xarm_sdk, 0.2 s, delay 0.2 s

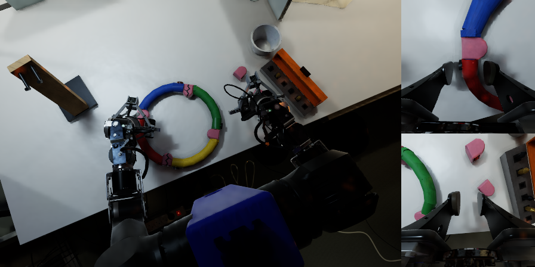R 255 -228 72, 47 -4 -88, -10 -99 -1, 34. L 335 127 20, 22 -13 -97, -52 -85 0, 62. Camera 93 12 919, 14 -6 -99, -41 -91 0
right.set_servo_cartesian([255.4, -228.0, 71.7, -179.6, -27.9, -6.0])
right.set_gripper_position(349)
left.set_servo_cartesian([334.6, 127.1, 19.8, -179.8, -15.0, -31.5])
left.set_gripper_position(625)

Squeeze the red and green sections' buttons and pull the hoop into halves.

right.set_servo_cartesian([255.4, -228.1, 71.8, -179.6, -27.9, -6.0])
right.set_gripper_position(338)
left.set_servo_cartesian([334.5, 123.9, 20.0, -180.1, -15.3, -32.7])
left.set_gripper_position(0)
